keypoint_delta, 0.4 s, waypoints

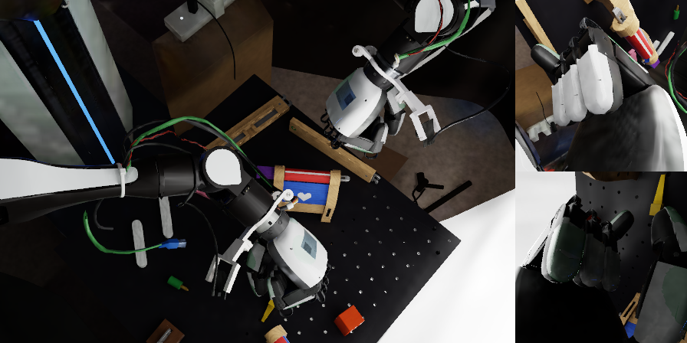R 25 859 170, -6 99 -11, -88 0 48, 20, tips 38 95 69, 39 49 73, 23 75 4, 40 72 -8, 55 70 -19. L 201 803 423, 35 93 14, -85 38 -36, 22, tips 18 -96 81, 18 -48 81, 14 -73 18, 31 -73 7, 48 -74 -3. Camera 913, 0 91 41, 100 0 0

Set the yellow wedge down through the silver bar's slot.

R504542498504498492494499502t500500500i500500500m500500500 L500500500495502498503499502t500500500i500500500
